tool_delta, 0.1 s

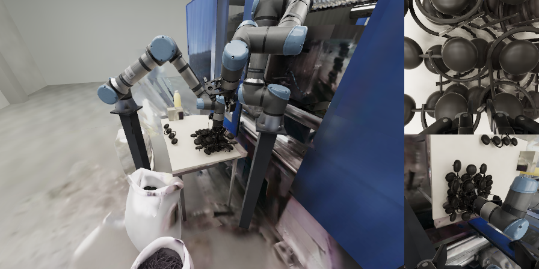R 109 271 724, 3 76 65, -34 -61 72, 88. L 106 640 963, -4 100 -1, 95 4 32, 22. Camera 745, 0 53 85, 100 0 0

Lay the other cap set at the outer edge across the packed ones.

R500500500 L502499459500500499501
